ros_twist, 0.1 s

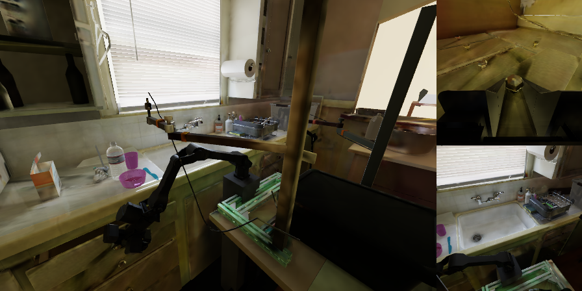R 128 588 29, 39 60 -70, 0 76 65, 24. Camera -508 616 643, 70 -62 -35, -66 -75 1

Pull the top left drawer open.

twist: {linear: {x: -0.060, y: 0.003, z: 0.000}, angular: {x: 0.00, y: 0.00, z: 0.00}}
gripper: {position: 0.012}
